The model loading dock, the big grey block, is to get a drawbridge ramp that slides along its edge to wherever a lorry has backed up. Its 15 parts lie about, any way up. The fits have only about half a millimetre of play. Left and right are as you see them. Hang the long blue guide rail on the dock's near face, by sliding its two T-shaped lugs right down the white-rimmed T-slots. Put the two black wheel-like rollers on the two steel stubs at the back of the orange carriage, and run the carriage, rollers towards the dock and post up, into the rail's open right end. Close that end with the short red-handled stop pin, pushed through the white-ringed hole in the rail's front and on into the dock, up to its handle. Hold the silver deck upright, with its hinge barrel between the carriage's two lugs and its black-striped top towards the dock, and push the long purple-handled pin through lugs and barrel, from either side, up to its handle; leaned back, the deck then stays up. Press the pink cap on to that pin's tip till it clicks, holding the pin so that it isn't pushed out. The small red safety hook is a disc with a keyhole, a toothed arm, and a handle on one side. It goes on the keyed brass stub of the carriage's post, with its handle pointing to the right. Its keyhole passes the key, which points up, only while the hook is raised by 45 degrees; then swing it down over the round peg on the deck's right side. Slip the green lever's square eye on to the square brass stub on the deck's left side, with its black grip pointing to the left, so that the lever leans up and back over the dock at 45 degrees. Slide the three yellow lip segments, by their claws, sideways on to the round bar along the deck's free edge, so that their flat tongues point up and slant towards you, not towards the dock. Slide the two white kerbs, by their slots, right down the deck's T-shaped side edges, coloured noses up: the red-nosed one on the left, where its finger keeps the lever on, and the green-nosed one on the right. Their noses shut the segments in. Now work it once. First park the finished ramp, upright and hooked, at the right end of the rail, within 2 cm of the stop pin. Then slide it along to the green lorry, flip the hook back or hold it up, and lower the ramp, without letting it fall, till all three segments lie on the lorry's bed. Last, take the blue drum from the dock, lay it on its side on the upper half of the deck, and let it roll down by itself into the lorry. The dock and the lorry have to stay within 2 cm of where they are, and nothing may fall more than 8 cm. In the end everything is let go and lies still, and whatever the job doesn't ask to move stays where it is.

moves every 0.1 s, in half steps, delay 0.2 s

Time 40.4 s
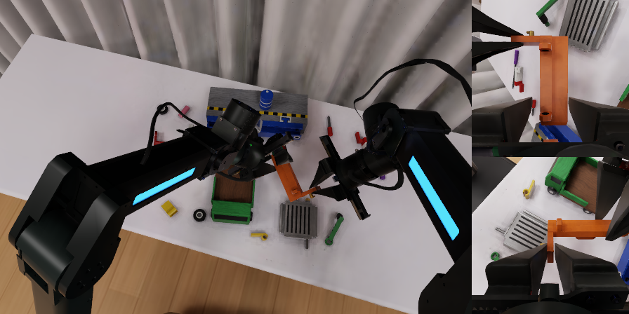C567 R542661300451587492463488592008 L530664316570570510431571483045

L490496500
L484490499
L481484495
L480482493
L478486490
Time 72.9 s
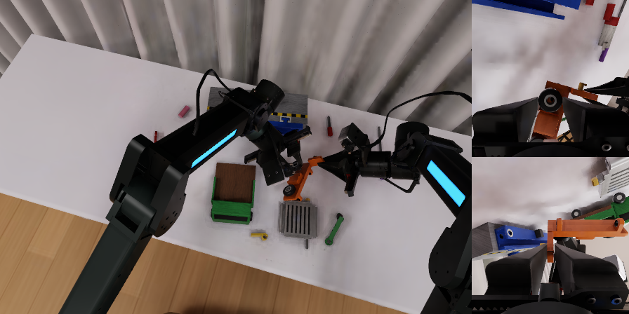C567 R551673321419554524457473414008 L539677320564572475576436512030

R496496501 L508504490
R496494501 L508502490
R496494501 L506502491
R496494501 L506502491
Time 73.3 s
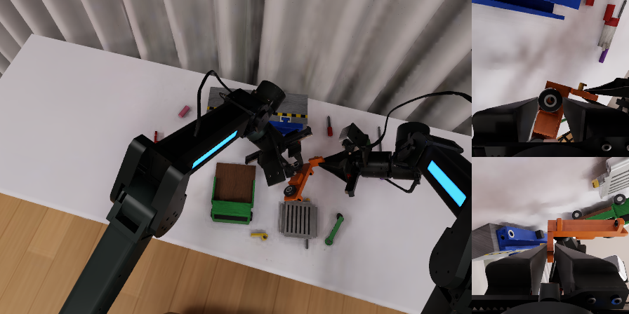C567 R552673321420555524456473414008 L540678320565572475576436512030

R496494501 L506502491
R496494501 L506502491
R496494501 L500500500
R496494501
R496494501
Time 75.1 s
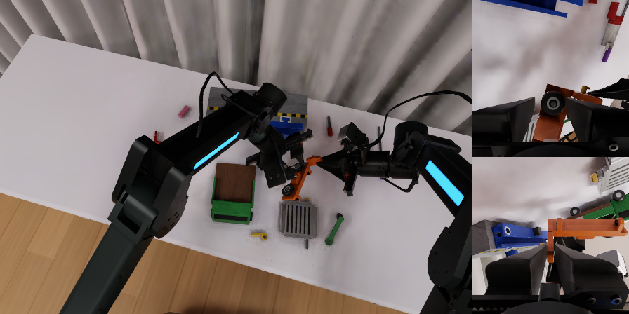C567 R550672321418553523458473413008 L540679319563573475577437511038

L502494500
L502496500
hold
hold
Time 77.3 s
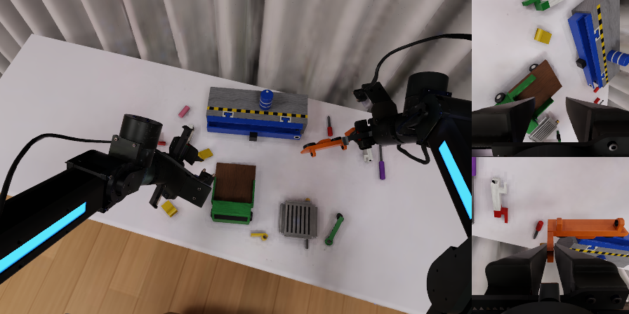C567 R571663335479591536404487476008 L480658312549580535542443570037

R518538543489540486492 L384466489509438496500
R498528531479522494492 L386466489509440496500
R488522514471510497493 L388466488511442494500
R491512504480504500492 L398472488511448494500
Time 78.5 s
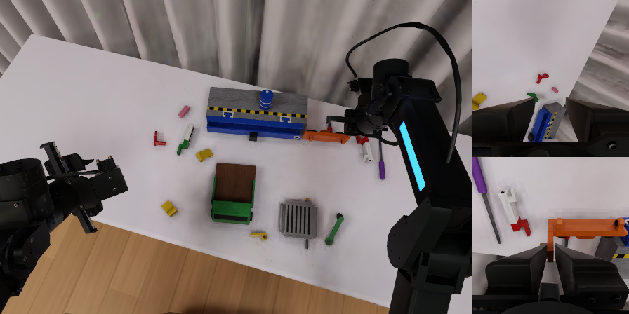C567 R574673343501597525400499508008 L434646306507571570476433570037

L501494504
L499494504
L498496502
L500496502
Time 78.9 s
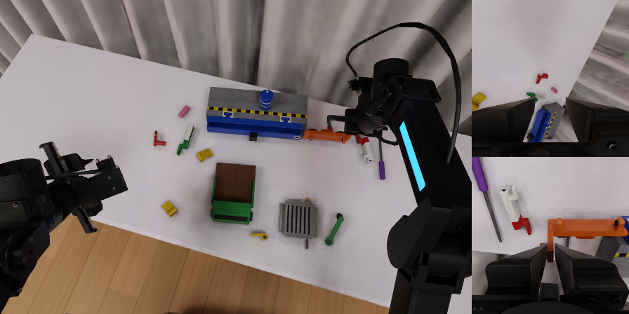C567 R574673343502597525400499509008 L434645306507571570475433570037

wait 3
R496498503
R491494504502500500492
R492496503
R496496503
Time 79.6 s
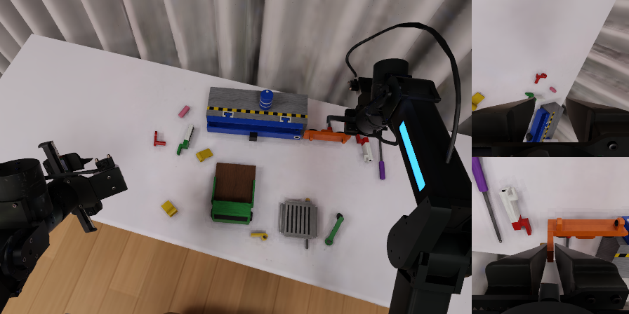C567 R574673343502597525400499509008 L434645306507570571475432569037

R498494502
R500494502
R500494502
R500494502
R500496502
R500496502
R500496502
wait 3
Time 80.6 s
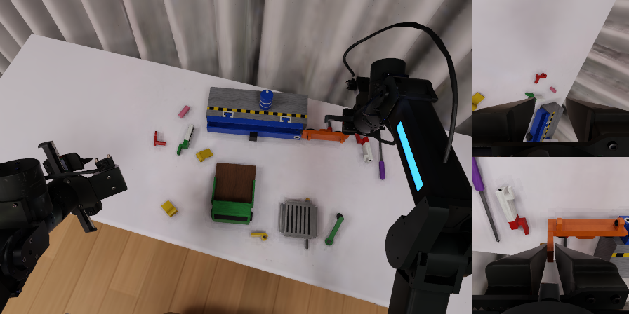C567 R573673343502597526400499509008 L434645306507570571475432569037

hold
R502498500
R502496500502502500492
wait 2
R502504498
R502506498
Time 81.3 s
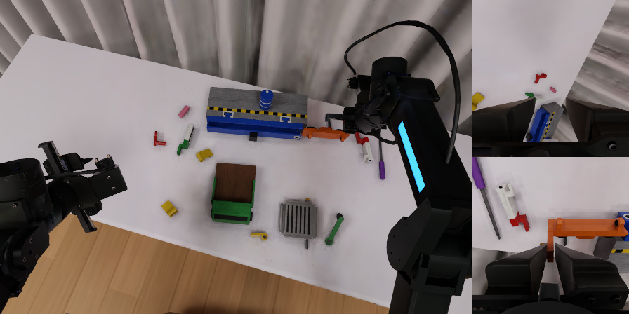C567 R573672344502596527400499509008 L434645306507570571475432569037

R500504500
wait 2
R500504500
R500506498
R500504500
hold
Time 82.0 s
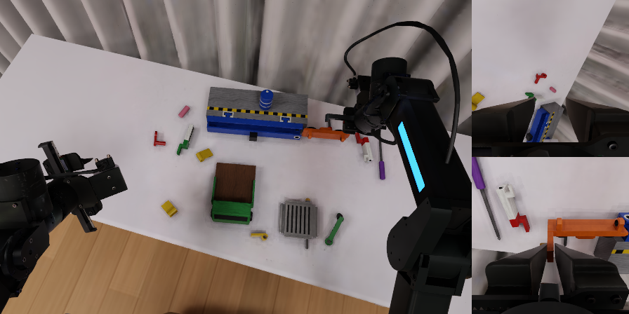C567 R573672344502596527400500510008 L434645306507570571475432569037

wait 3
R496502499
R492502499
R486502499498498500492
R484502499
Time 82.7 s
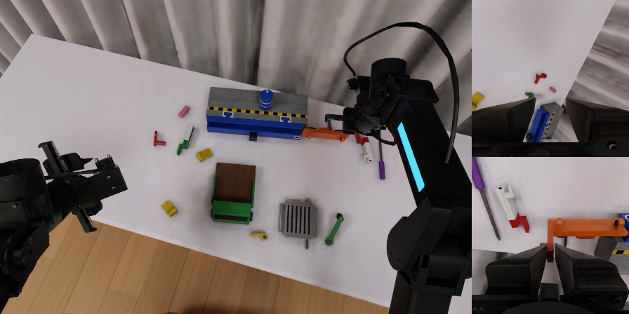C567 R573672344502596527400500510008 L434645306507570571475432569037

R484502499
R484502501
R484502501
R484504499
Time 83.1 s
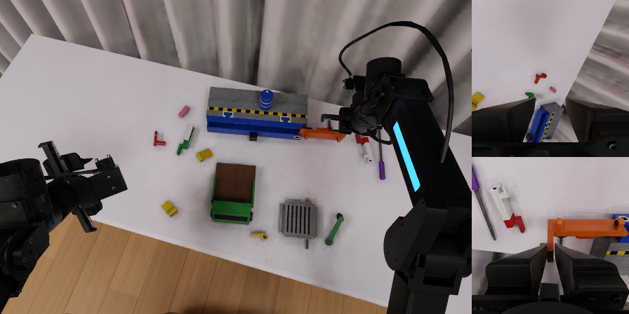C567 R571672344502596527400500509008 L434645306507570571475432569037

R486504501
R486504501
R486502501
R486502501
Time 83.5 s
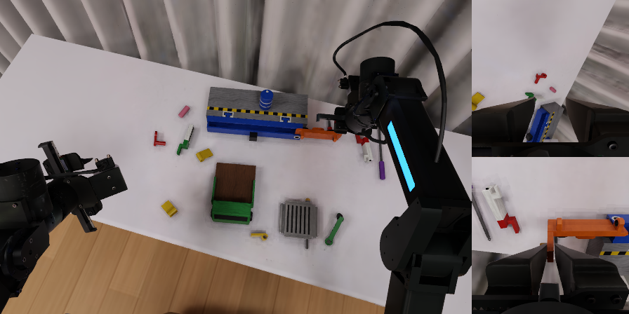C567 R568672344502596527400499509008 L434645306507570571475432569037

R484502501
R484504501
R486504501
R484502501
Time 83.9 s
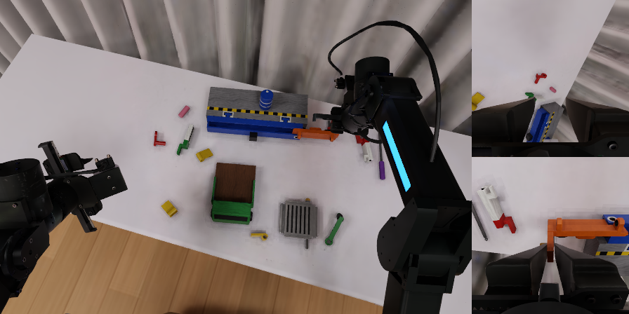C567 R566672344502596526400500509008 L434645306507570571475432569037

R484504501
R484502501
R484502501
R482502501
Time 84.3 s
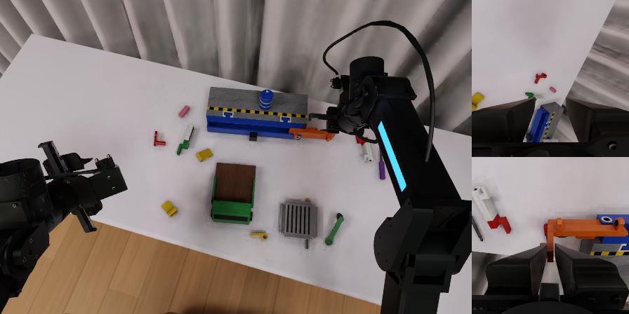C567 R564673344502596527400500509008 L434645306507570571475432569037

R484502501
R484504501
R484502501
R484502501
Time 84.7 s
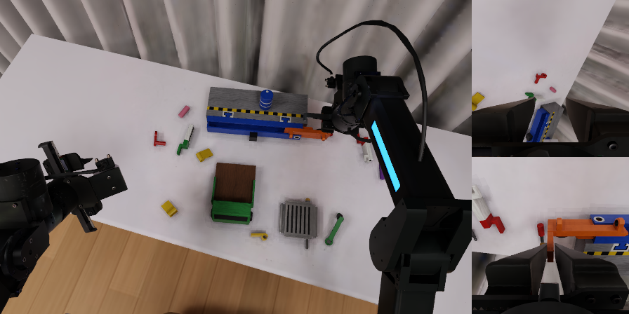C567 R561673344502596527400500509008 L434645306507570571475432569037

R484502501
R482502501
R484502501
R484502501
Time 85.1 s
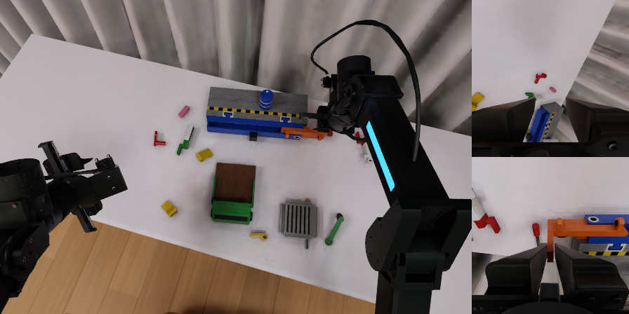C567 R559673345502596527400500509008 L434645306507570571475432569037

R484502501
R484502501
R484502499
R482502499
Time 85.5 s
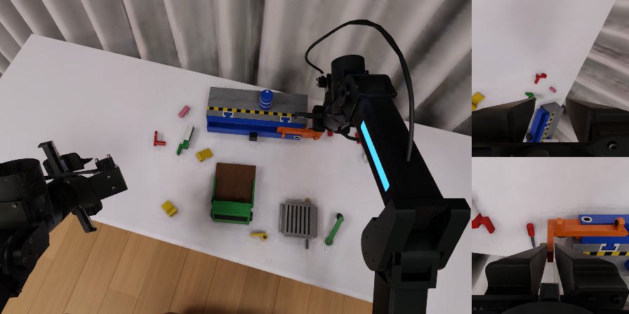C567 R556673345502596526400500509008 L434645306507570571475432569037

R486502501
R484502501
R484502501
R484502501
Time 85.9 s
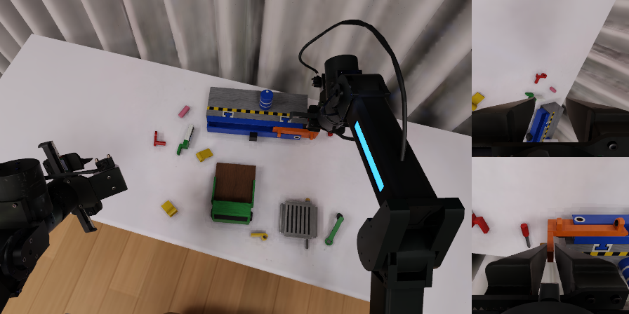C567 R554673345502596527400500509008 L434645306507570571475432569037

R484502501
R484502501
R484502501
R484502501
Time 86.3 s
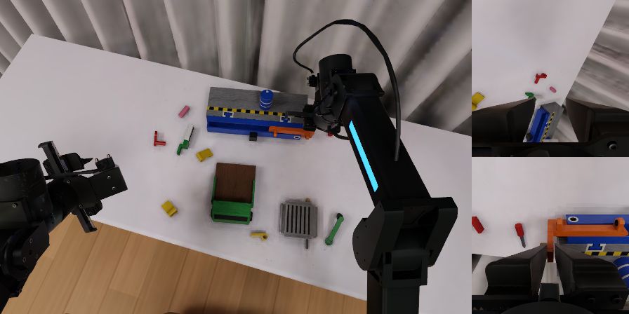C567 R551673345502596526400500509008 L434645306507570571475432569037

R484502501
R486502501
R484502499
R484502501
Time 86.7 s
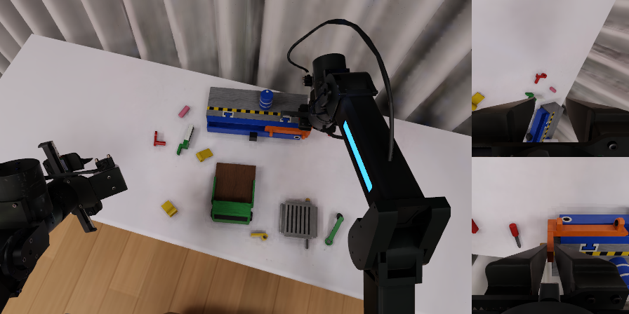C567 R548673346502596526400500509008 L434645306507570571475432569037

R484502501
R484502501
R484502501
R486502501
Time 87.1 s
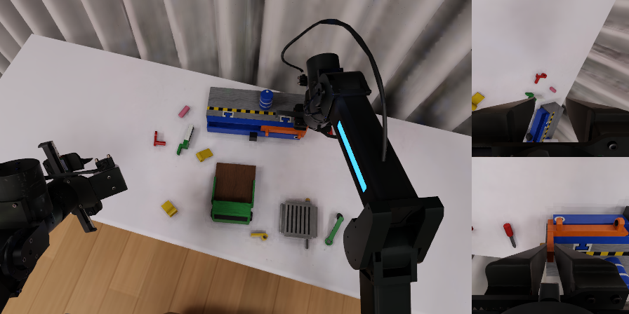C567 R546673346502596526400500509008 L434645306507570571475432569037

R484502501
R484502501
R486502501
R488502500
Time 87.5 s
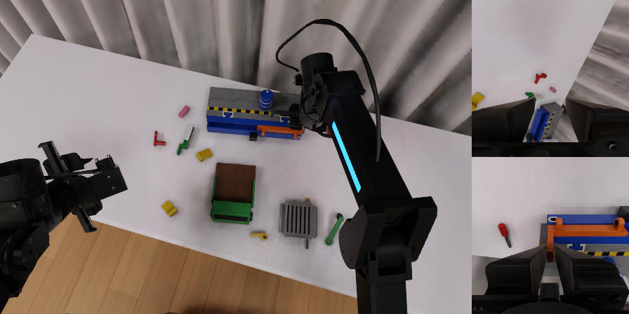C567 R543673346502596526400500509008 L434645306507570571475432569037

R490502500
R490502500
R488502500
R492502499
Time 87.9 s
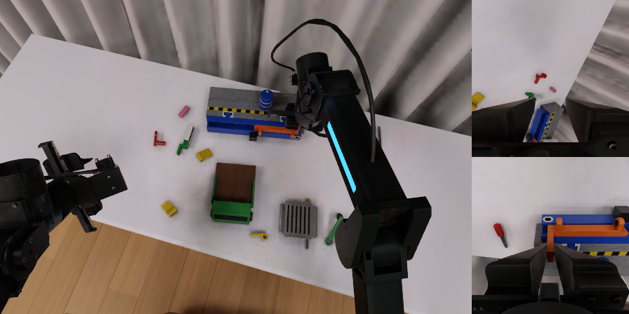C567 R541673346502596526400500509008 L434645306507570571475432569037

R496502499
hold
hold
hold
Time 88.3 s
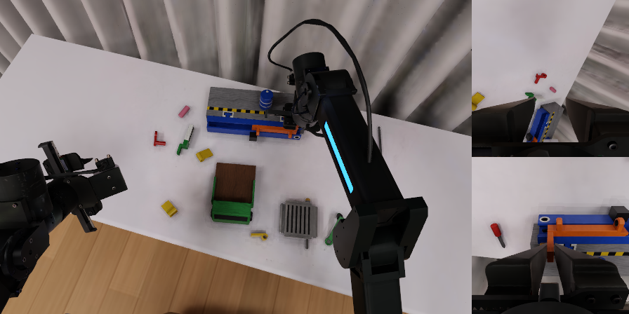C567 R540673346502596526400500509008 L434645306507570571475432569037

hold
hold
R498502500500500500514
R500502500500500500510
R500502500500500500508
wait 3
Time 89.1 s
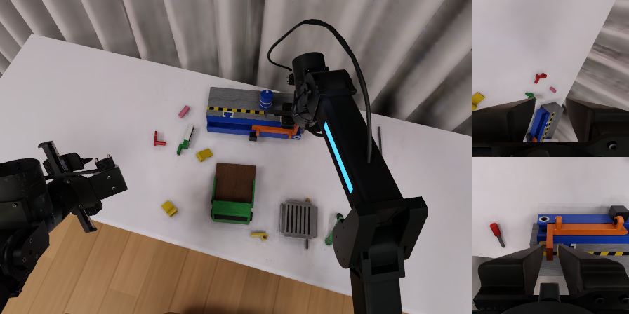C567 R540673346502596527400500509017 L434645306507570571475432569037

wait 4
R499486496
R498470490
R502452487500500500507
R504442489504500501507
R531446490514498501500
R556450494527498503500
R587486506543496502500
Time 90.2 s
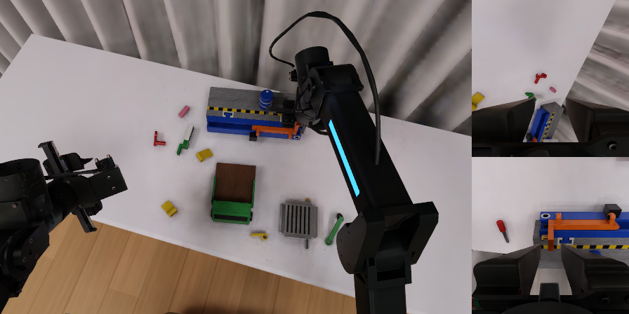C567 R541666344502596527400500509023 L434645306507570571475432569037

R598520512553494498500
R584556515550494497500
R568566518548494495500
R543562523538494495500
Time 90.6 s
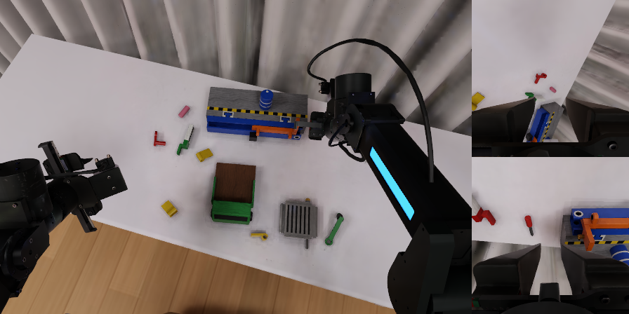C567 R557669340502589546400498508024 L434645306507570571475432569037

R531556525529494495500
R516544532520496496500
R507538535510496498500
R501514528506496501500
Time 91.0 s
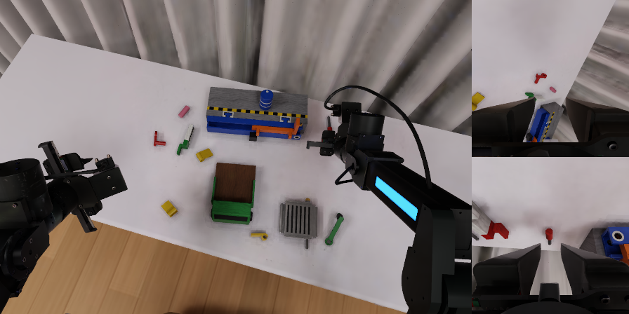C567 R566683342504578562400499506024 L434645306507570571475432569037

R499500516
R499494508
R499494506
R499496504
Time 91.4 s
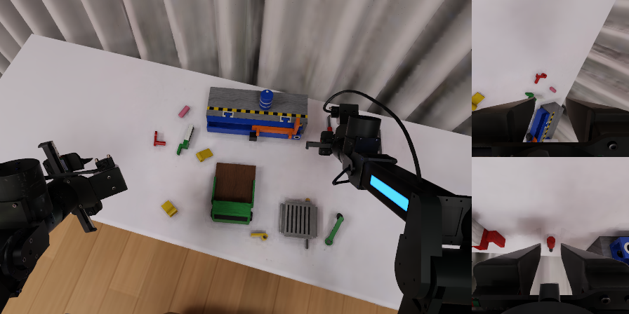C567 R566687345503577564400499505024 L434645306507570571475432569037

R499496504
R499496504
hold
hold
hold
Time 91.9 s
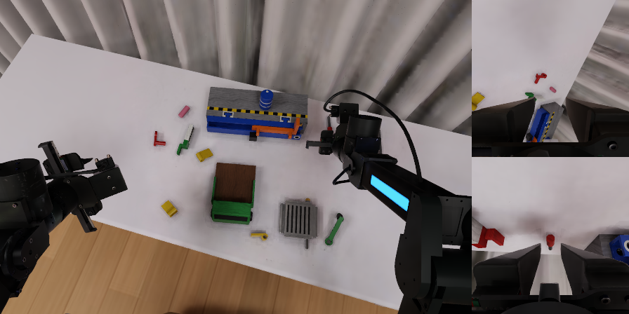C567 R566686346502576565400499505024 L434645306507570571475432569037

hold
R501506508
R502512512
R501512508
R501512508
R500510510
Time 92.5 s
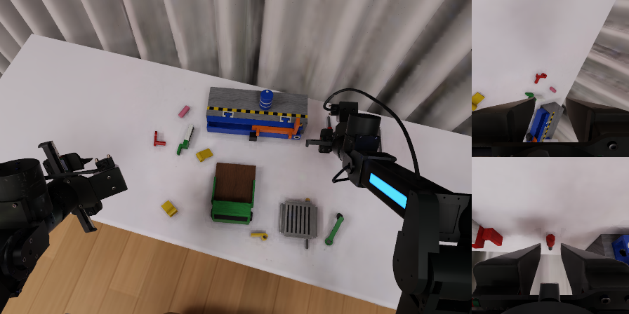C567 R566688347502576565400499505024 L434645306507570571475432569037

R499512508
R499510506
R499508506
R499508506
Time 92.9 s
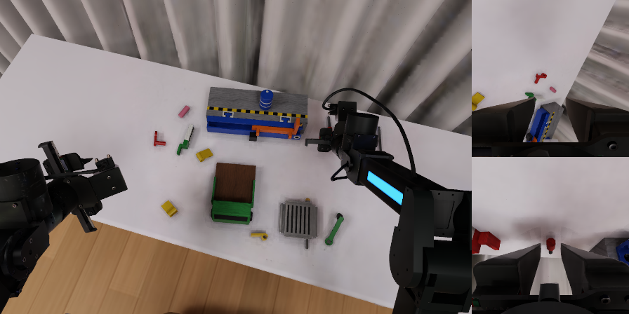C567 R567689349502576565400499505024 L434645306507570571475432569037

R499510506
R500508502500500498476
R500504500500500498476
R500500500500500498488
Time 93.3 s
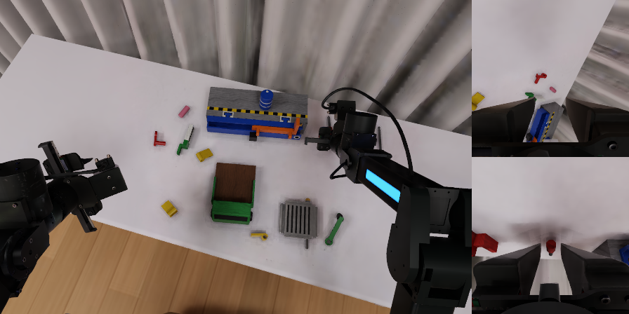C567 R567691350502576565400499505018 L434645306507570571475432569037

R498502498500500500489
R498502498500500500489
R498502498500500500489
hold
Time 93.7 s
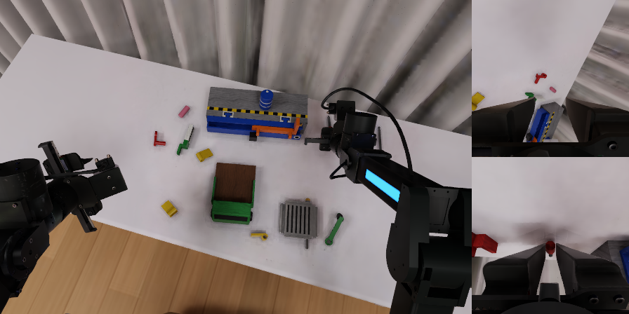C567 R567691350502576565400499504011 L434645306507570571475432569037

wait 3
R500484498
R500468498
R497448494
R493434493
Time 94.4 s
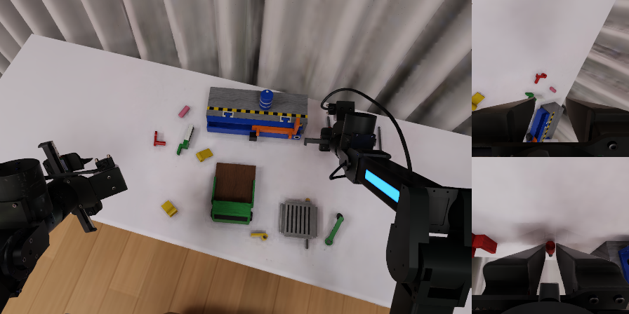C567 R566690350502576565400499504011 L434645306507570571475432569037

R480420481
R472408469
R454412450506506523490
R439424436514508544490
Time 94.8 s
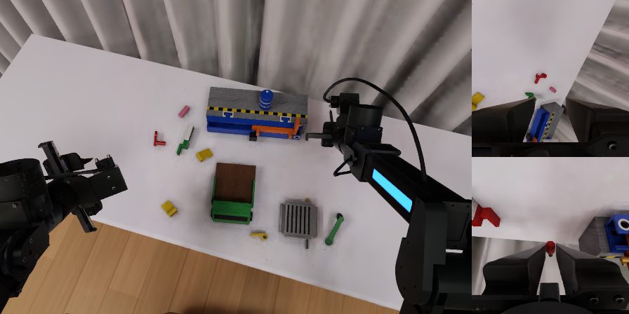C567 R564678347502576565400500504011 L434645306507570571475432569037

R423466427516508564490
R419490427516510576490
R424532439511506561490
R436554453510504543490
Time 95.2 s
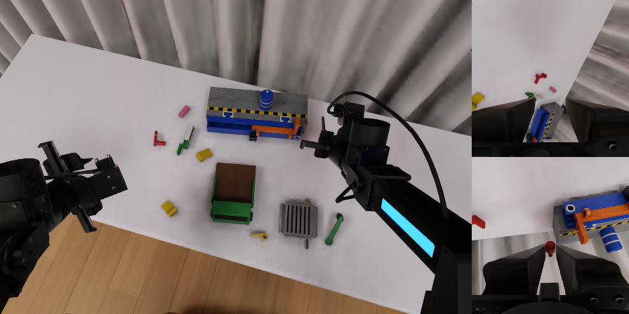C567 R553669334485570570404472507011 L434645306507570571475432569037

R456566472508502521490
R468570482506500509490
R489538516507502503490
R499514541506502501490
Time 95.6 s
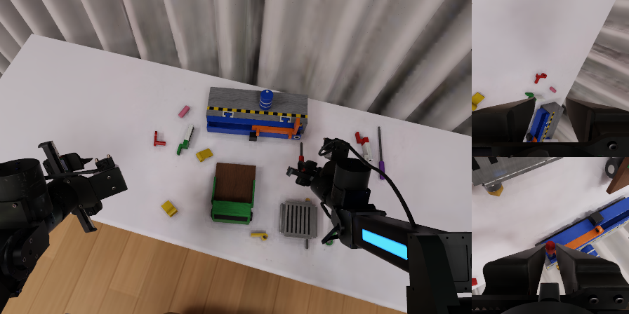C567 R542682323471564572414450509011 L434645306507570571475432569037

R505494538506502501490
R505494515
R505498503
R503498504
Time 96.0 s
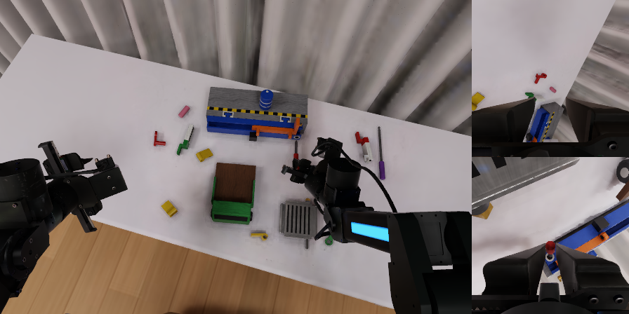C567 R540685328470561573414449508011 L434645306507570571475432569037

R502498502
R502498502
R502498502
R502498502
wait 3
R501498506
R500496510
R500498510
R499504508
R500506502
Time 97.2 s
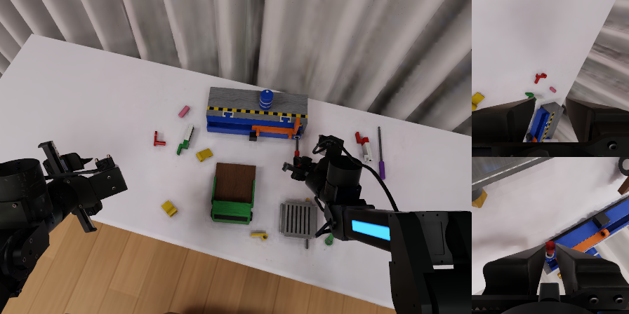C567 R541684329471560574414449508011 L434645306507570571475432569037

R500506500
hold
hold
hold
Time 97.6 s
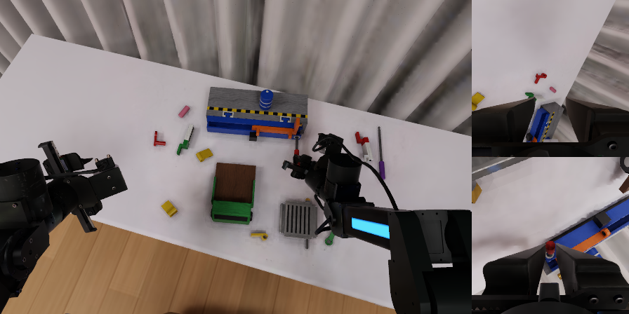C567 R541685330470561574414449508011 L434645306507570571475432569037

hold
R500504498
R499506496
R500504498
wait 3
R501500504
R501500508
R503500514
R503500514
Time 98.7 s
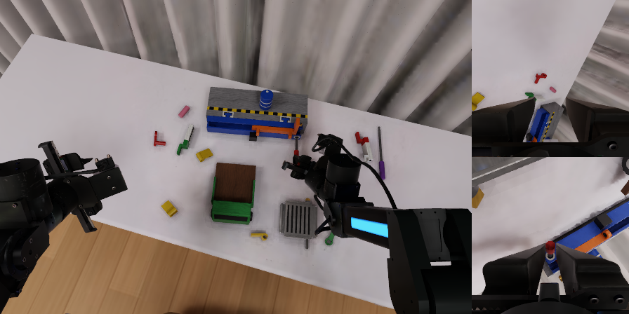C567 R541685330470561573414449508012 L434645306507570571475432569037

R503500514
R503500516
R503500514
R503500514
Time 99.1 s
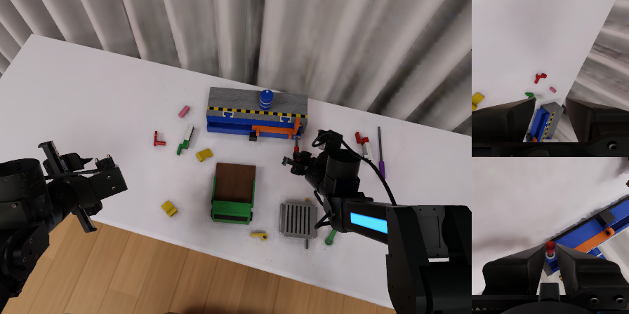C567 R541685333471561574414449508012 L434645306507570571475432569037

R503498514502500498490
R503498514
R503498516
R503498516
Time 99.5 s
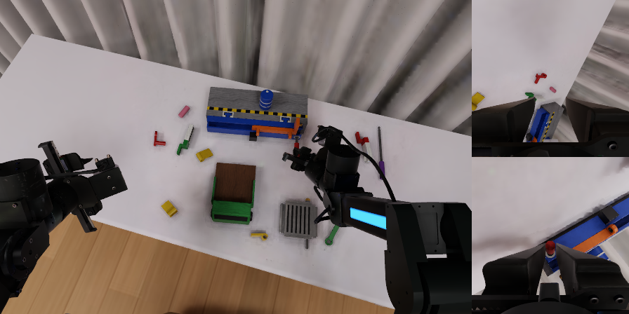C567 R541685335471561574414449508012 L434645306507570571475432569037

R503498516
R503498514
R502498512
R502498512
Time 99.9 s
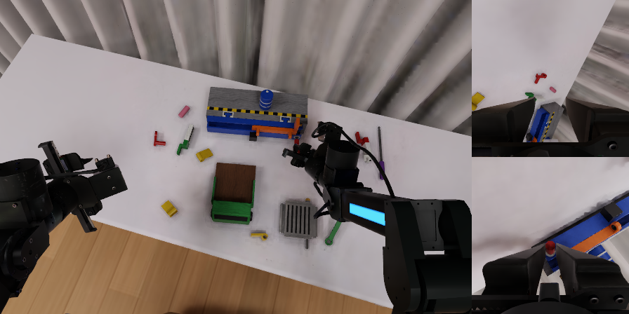C567 R542685338471561574414449508012 L434645306507570571475432569037

R502498512
R504496509
R503494508504500499490
R506492509
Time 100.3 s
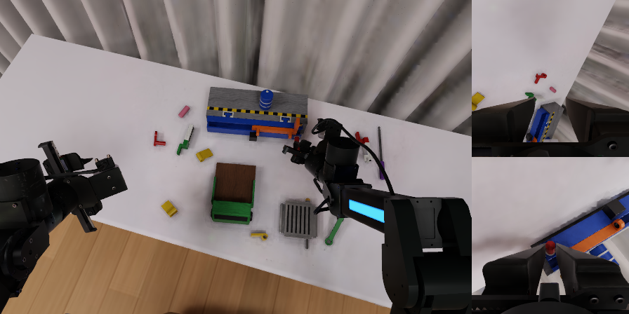C567 R542685340471561574414449508012 L434645306507570571475432569037

R506490511506502499490
R506490511
R506490511
R503492508
R503496506502502500490
R503496506
R503496506
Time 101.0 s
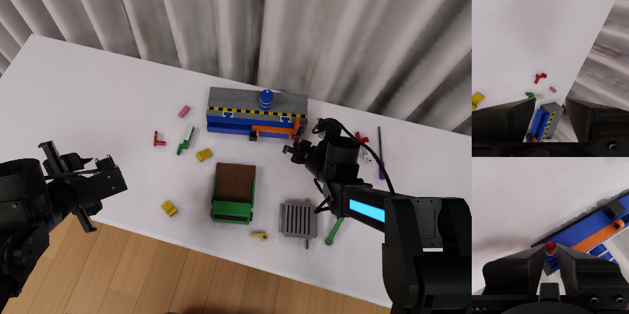C567 R542685340471561574414449508012 L434645306507570571475432569037

R503496506
R503496506
R503496506
R503496506
R503496506
R503496506
R503496506504500497514
R503496506504500497510
R503496504502500498508
R497504494
R497506492
